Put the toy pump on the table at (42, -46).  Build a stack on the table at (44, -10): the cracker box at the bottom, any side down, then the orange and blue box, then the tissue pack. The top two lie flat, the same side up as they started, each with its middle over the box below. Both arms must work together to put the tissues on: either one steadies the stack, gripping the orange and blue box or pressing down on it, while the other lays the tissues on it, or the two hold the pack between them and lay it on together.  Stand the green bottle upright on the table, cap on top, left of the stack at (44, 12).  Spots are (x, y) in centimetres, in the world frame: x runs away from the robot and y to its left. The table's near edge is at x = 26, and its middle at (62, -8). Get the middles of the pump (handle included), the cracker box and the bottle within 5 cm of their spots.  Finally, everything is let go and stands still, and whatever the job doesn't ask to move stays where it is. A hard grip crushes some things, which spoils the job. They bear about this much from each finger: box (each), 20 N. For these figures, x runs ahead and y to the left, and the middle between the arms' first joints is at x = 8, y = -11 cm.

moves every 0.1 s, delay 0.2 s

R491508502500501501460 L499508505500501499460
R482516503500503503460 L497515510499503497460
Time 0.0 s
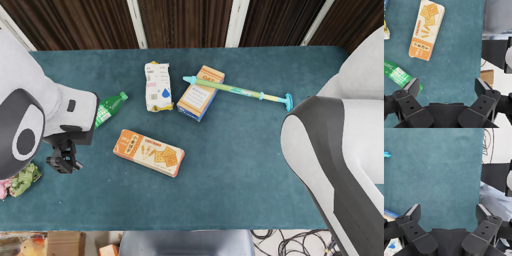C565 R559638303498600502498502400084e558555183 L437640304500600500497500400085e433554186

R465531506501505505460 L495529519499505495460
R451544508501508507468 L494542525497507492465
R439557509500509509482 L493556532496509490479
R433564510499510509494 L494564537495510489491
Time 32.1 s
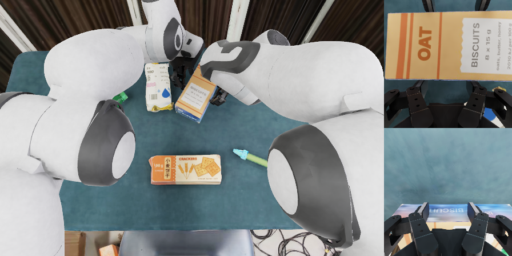C565 R517695366463592513464499407060e548565269 L493696380523597491462501407060e450580283

R462486441503488503500 L507482397497486495500
R462486442503488503500 L508483399497486496500
R461486443503488503500 L509482401497485496500
R461486443502488503500 L509482403498485496500
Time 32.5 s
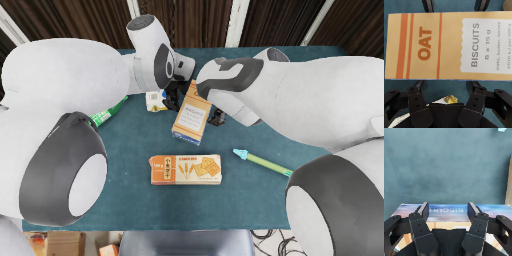C565 R514693347461592508477499403060e549558258 L488694357525597494475501403060e447565269

R460486444502488503500 L510482404498486496500
R459485444502488503500 L510482406498486496500
R459486449502489503500 L512483413498487496500
R459487454502490503500 L513484419499488496500
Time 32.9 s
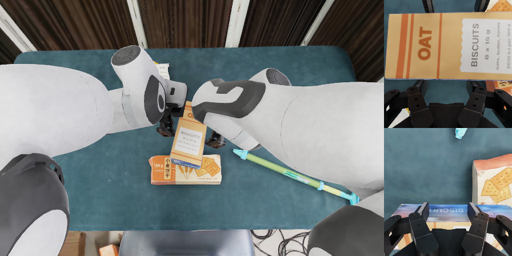C565 R510692328461592503490499401060e550553248 L483693335526596497488500401060e444555254

R461492466502492504500 L515489434499490497500
R463497476502494504500 L517495447499492497500
R465504488502496504500 L521502462498495497500
R467509497502499503500 L523508473498498497500
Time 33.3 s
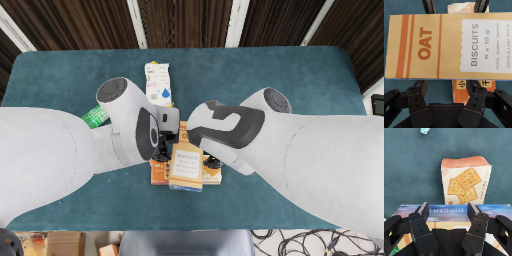C565 R508692316460592500498499400060e550550241 L481692320526596500497501400060e443551244

R468512503501500503500 L524512481498499497500
R468516508501500503500 L525516485498500496500
R468519510500500503500 L525519488498501496500
R468521511500501503500 L524521489498502497500
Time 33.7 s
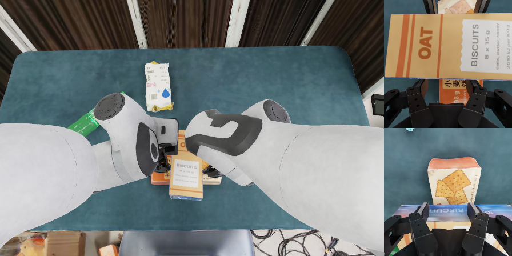C565 R508695313460592500500500400060e549550242 L480695316527596502501501400060e443550242

R467516513500501503500 L524515491498502497500
R467509514500501503500 L524509493498502497500
R467505514500501503500 L525504494498502497500
R468504514500501503500 L526500494498502496500
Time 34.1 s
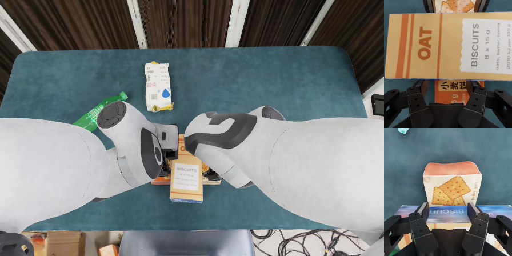C565 R508699312460592500500500400060e548551245 L480700315526596501501501400060e445552246

R469504513500502503500 L526499494498502496500
R469505513500502503500 L526499494498502496500
R469504513500501503500 L526499494498502496500
R469504513500501503500 L526499494498502496500
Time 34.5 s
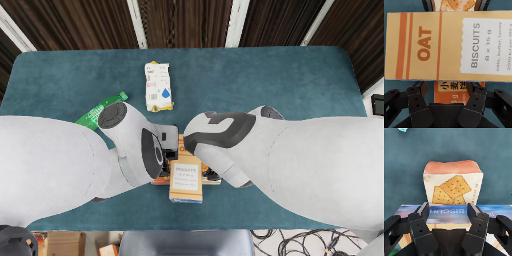C565 R508699312460592500500500400060e548552245 L480701315526597501501501400060e445552247

R475503512500501503500 L521498494498502496500
R481502511500501503500 L517497495498502496500
R491501510500501503500 L510495496498502496500
R501499508500501503500 L503494497498502496500
R508494507500501503500 L497489498498502496500
R515488505500501503500 L490483499498502497500
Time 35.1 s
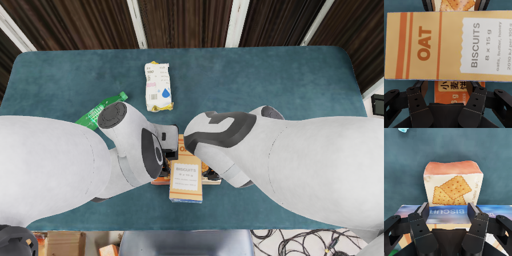C565 R508699312460592500500501400060e548551245 L480701315526596501501501400060e445552246

R515475504 L487474500499501497500
R512463503 L485466500
R510443502 L481458508
R508427501 L478454514
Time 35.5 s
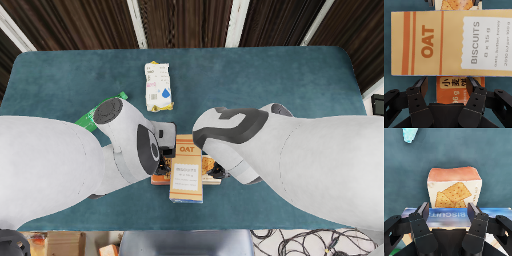C565 R513694313458591499502500400060e551550239 L478696317528596500499501400060e442550243

R497432523 L474465532499497496500
R488444544501502500500 L473478549499496495500
R476475566500501500500 L472494562498496495500
R467504583498500500500 L473508569497498495500
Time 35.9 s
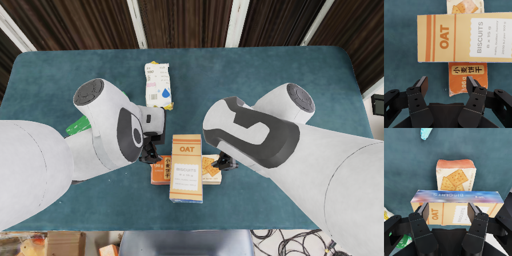C565 R513675319458591502503503400060e553548231 L470685327531595503502502400060e439550241

R461527593496499500500 L475518574497499495500
R457542599495498500500 L476523577497499495500
R454548603495498500500 L477524579497499495500
R453547604496499500500 L478522579498499494500
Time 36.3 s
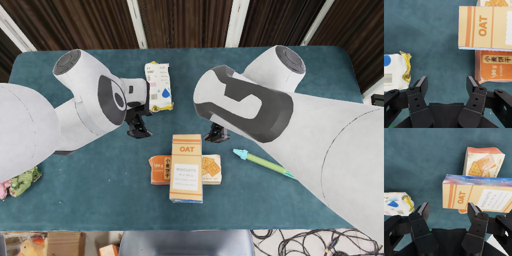C565 R506674337458591501506504400060e552551242 L463685345534594504506502400060e438553251

R452542603497499501500 L479518577498499494500
R452537601 L480515575499499493500
R457532592498500501500 L483512566499500494500
R462529584 L486510558499500494500
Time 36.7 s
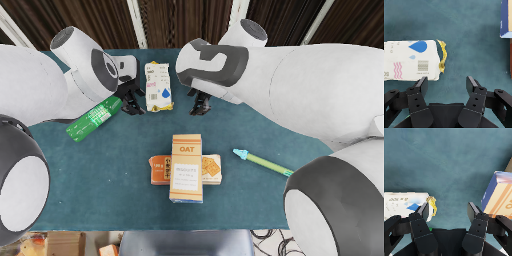C565 R493685366458591498510502401060e547566270 L454691369537593504510500401060e436564270

R470525568498501500500 L490508544499501495500
R476521555 L494506534500501496500
R484516537 L497503521500502497500
R489511524 L500501511499502497500
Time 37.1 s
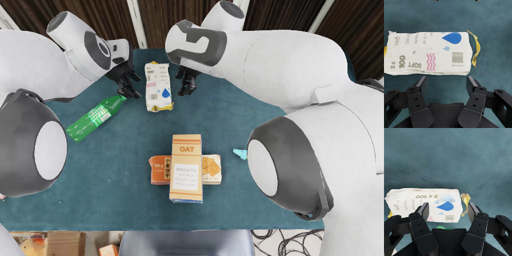C565 R485690382457590496511501401060e544578282 L450693381540592505511500401060e434571278

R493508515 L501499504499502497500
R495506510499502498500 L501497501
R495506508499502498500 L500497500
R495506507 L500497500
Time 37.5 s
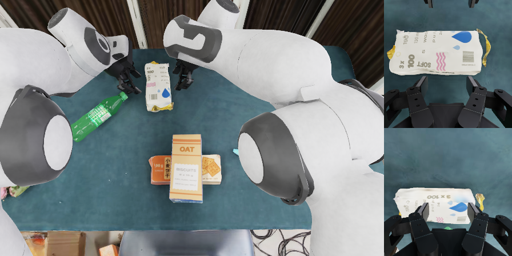C565 R484692386457590496511501401060e542584286 L450694384541591504511500401060e434574281

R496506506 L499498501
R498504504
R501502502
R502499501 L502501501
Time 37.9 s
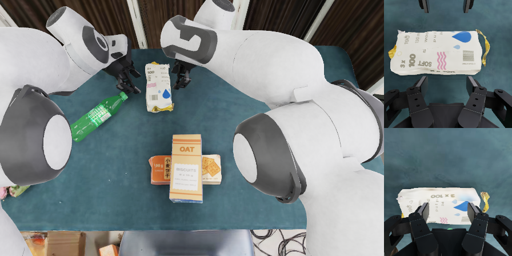C565 R482693387458591496510500401060e541586287 L450693384542591503510499400060e433574281

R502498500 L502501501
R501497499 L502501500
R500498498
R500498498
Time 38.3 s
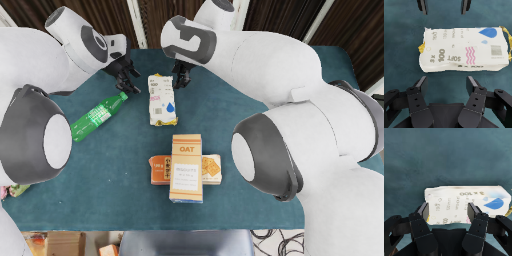C565 R483694388458591496510500400060e541587287 L450694384543590503510499400060e433574281

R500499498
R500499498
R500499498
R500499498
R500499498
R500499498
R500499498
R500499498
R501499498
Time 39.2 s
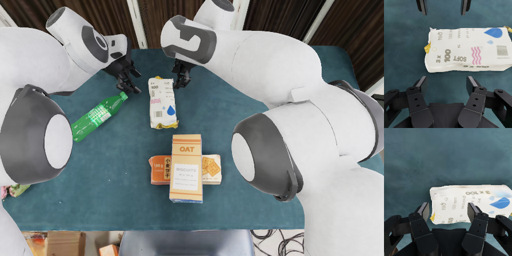C565 R482693388458591496510500400060e541587287 L450694384543590503509499400060e433574281

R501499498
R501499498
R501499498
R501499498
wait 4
